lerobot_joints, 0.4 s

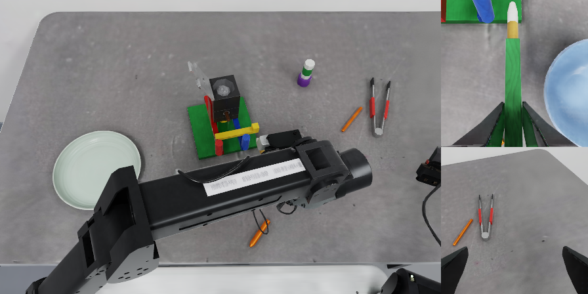R joints -25 26 37 -37 -5 0, 215 -398 225, 80 -33 -50, -38 -93 0, 84. L joints -71 130 118 -73 -26 -82, 231 -99 107, 44 9 -89, 22 -98 1, 14. Camera -9 14 713, 46 -1 -89, -1 -100 0
{"right_j1.pos": -25.1, "right_j2.pos": 25.9, "right_j3.pos": 36.5, "right_j4.pos": -37.4, "right_j5.pos": -4.8, "right_j6.pos": -0.3, "right_grip.pos": 100, "left_j1.pos": -70.6, "left_j2.pos": 130.2, "left_j3.pos": 118.3, "left_j4.pos": -73.4, "left_j5.pos": -26.4, "left_j6.pos": -82.4, "left_grip.pos": 16}

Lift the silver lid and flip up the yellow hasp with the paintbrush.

{"right_j1.pos": -25.1, "right_j2.pos": 25.9, "right_j3.pos": 36.5, "right_j4.pos": -37.4, "right_j5.pos": -4.8, "right_j6.pos": -0.3, "right_grip.pos": 100, "left_j1.pos": -70.8, "left_j2.pos": 130.6, "left_j3.pos": 116.5, "left_j4.pos": -71.9, "left_j5.pos": -26.4, "left_j6.pos": -82.7, "left_grip.pos": 0}
